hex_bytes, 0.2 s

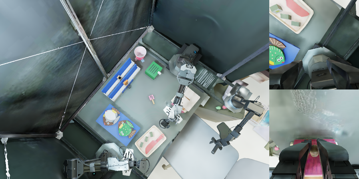R 302 1463 156, 25 93 27, -74 1 67, 9. L -55 1277 -172, 0 100 -1, -14 -1 -99, 52. Camera 1511, -1 97 22, 100 1 0

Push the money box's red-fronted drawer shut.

794806821800800800DB980080080080080080023E
